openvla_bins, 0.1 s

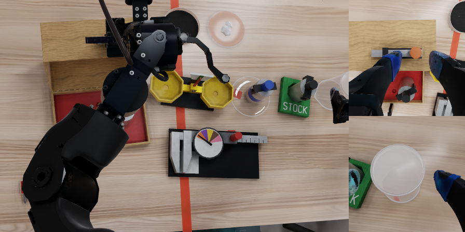R 395 -61 916, -25 -65 72, 97 -11 23, 89. L -76 -146 731, -25 -27 93, 97 -9 24, 34. Camera 873, 20 -20 -96

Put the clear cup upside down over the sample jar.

129 127 129 128 129 129 243 128 126 129 129 128 128 98
